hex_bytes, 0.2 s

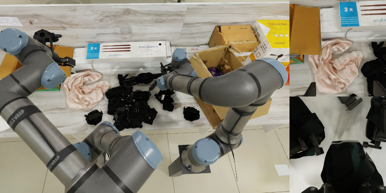R 221 953 707, 7 97 22, -29 -19 94, 28. L -376 604 511, -1 89 46, 100 -1 3, 88. Camera 1007, 1 87 50, 100 -2 0

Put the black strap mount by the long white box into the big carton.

8598104B3810850822FFE800800800800800800000
